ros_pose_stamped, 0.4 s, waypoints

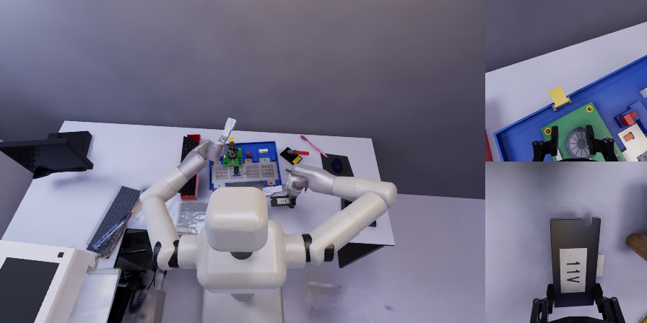R 325 -252 39, 6 0 -100, 100 4 6, 52. L 585 43 142, 59 -24 -77, -40 -92 -2, 37. Camera -182 1 1288, 51 -1 -86, -3 -100 0
right_pose: {position: {x: 0.3254, y: -0.2518, z: 0.0389}, orientation: {x: 0.694, y: 0.719, z: 0.021, w: 0.019}}
right_gripper: {position: 0.0522}
left_pose: {position: {x: 0.5853, y: 0.0427, z: 0.1423}, orientation: {x: 0.921, y: -0.194, z: 0.333, w: 0.058}}
left_gripper: {position: 0.0370}

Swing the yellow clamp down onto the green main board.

right_pose: {position: {x: 0.3255, y: -0.2518, z: 0.0389}, orientation: {x: 0.694, y: 0.719, z: 0.021, w: 0.019}}
right_gripper: {position: 0.0114}
left_pose: {position: {x: 0.6299, y: 0.0363, z: 0.1511}, orientation: {x: 0.934, y: -0.060, z: 0.352, w: 0.018}}
left_gripper: {position: 0.0100}
